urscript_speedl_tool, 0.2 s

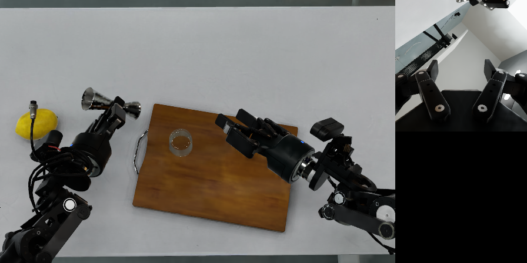R 60 973 351, -73 23 64, -57 -72 -39, 70. L -168 1071 409, 26 42 87, 66 -74 16, 21. Camera 1209, 0 95 31, 100 0 0

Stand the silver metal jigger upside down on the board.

speedl(in_tool([0.000, 0.000, 0.000, 0.00, 0.00, 0.00]), a=5) # right
rq_move(50) # right
speedl(in_tool([-0.081, 0.131, -0.045, -0.35, -0.38, -1.46]), a=5) # left
rq_move(255) # left
